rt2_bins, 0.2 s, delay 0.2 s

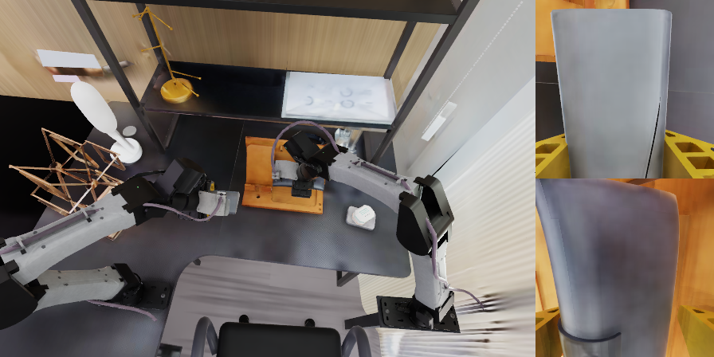R 377 -61 82, 37 15 -92, 93 -4 36, 82. L 240 199 153, 43 -31 -85, -89 4 -46, 53. Camera -87 14 842, 51 3 -86, 6 -100 0

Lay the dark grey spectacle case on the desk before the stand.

0 129 128 130 129 128 128 86 128 128 128 128 128 128 140
